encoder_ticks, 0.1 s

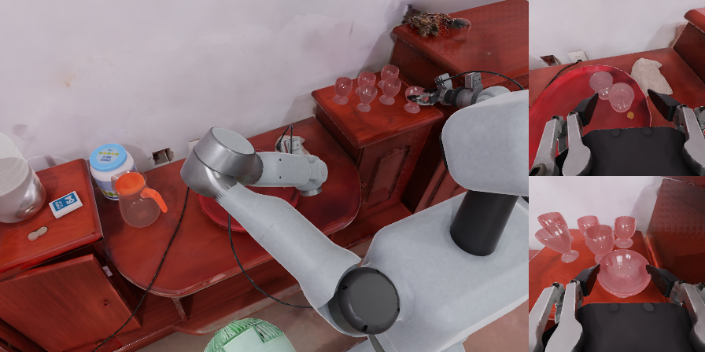R joints -140 -4 92 86 90 -12 -4, 632 -530 207, 86 6 -50, 7 -100 0, 82. L joints 133 67 -76 -107 -135 -18 -48, 609 57 131, 75 -8 -65, -11 -99 0, 85. Camera -151 453 1053, 59 -27 -76, -42 -91 0
459,2005,3095,3030,3071,1915,1997,82,3567,2809,1184,833,510,1840,1501,85

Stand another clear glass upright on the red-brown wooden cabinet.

459,2004,3095,3029,3072,1916,1997,64,3567,2809,1185,834,509,1841,1501,85
